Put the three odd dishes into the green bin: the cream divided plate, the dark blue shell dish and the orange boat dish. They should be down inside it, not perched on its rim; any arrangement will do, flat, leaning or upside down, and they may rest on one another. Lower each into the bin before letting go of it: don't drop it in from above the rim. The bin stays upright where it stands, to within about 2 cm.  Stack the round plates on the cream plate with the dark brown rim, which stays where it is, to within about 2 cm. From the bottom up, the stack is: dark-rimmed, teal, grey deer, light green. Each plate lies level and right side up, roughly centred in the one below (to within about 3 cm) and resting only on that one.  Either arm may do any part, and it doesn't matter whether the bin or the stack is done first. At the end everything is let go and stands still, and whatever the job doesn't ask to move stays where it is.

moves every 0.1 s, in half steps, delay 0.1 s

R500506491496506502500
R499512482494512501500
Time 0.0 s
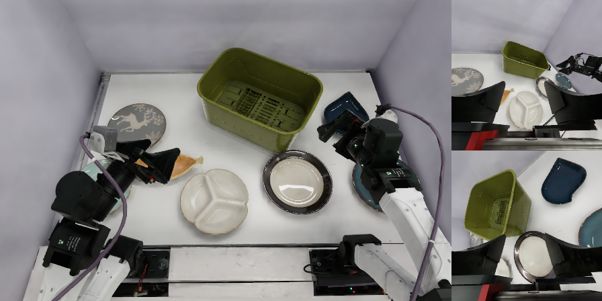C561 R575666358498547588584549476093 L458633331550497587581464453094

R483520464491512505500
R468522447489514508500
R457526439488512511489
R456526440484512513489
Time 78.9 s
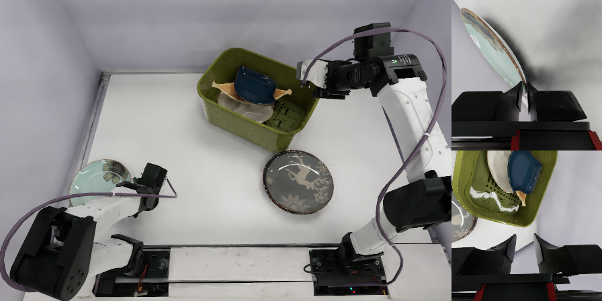C561 R564641384462571559504438578042 L409709321440573532559567456009

R553512468485522493500 L511508494502498495493
R546510472488518495500 L506492490501494497494
R543510474488514495500 L504478486500492500494
R531508478491512496500 L505448484502490504494
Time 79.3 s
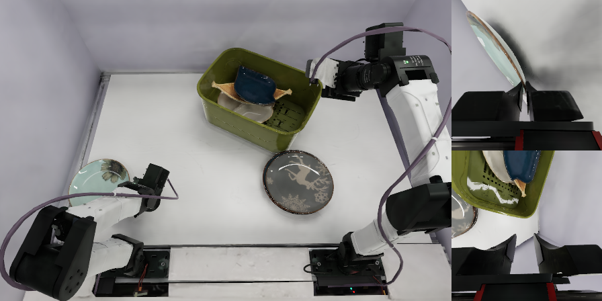C561 R571640383468573561510439578042 L409708321438571534556570456006

R522510479489508497500 L506422485506490506495
R513512482489506497500 L502428492507492505495
R511514483489506497500 L520430498511500503496
R509512484491506496500 L537430505515508503496
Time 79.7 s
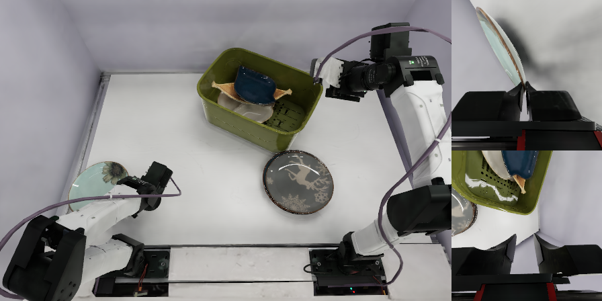C561 R573640382469573561511439578042 L411701318437571531557569456005

R510512485491506496500 L563436516517520502496
R510512485491506496500 L575444520521526500496
R510512485491506496500 L573456517519526501496
R510512485491506496500 L563464511515522503496
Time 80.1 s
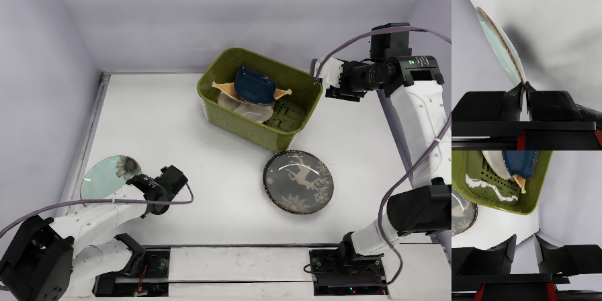C561 R573640382469573561511439578042 L422696319445572542552569450005

R510512485491506496500 L547468511515516506496
R508510486492504498500 L539468513514514504496
R506508490495504498500 L534468516515512503496
R502504495 L530468518515512503496
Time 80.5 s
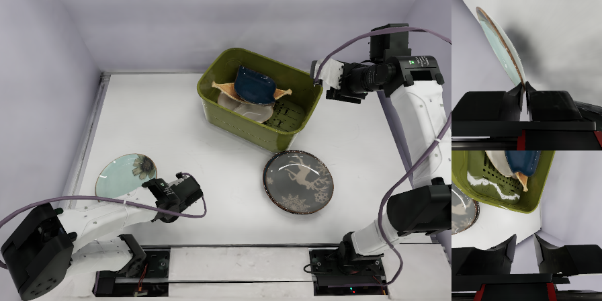C561 R574641380471575559511441580042 L431695319450572549545569444005

L526468518514510504496
L521470518514508504496
L519468517514508504496
L514470517514506504496
